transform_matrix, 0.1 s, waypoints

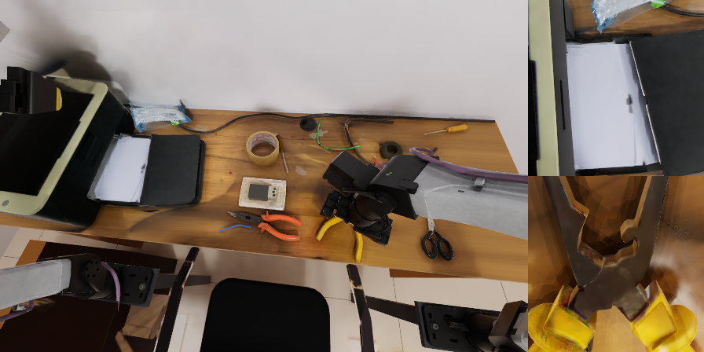R 193 -160 23, -1 0 -100, -39 -92 1, 93. L 277 443 319, 48 1 -87, -2 -100 -3, 94. Camera 54 4 559, 42 10 -90, 11 -99 -6
right matrix: 0.922 -0.387 -0.013 0.193 -0.387 -0.922 -0.002 -0.160 -0.011 0.007 -1.000 0.023; gripper: 0.093
left matrix: 0.875 -0.024 0.484 0.277 -0.033 -0.999 0.010 0.443 0.484 -0.025 -0.875 0.319; gripper: 0.094

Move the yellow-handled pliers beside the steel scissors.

right matrix: 0.925 -0.380 -0.002 0.194 -0.380 -0.925 0.004 -0.159 -0.003 -0.003 -1.000 0.005; gripper: 0.094
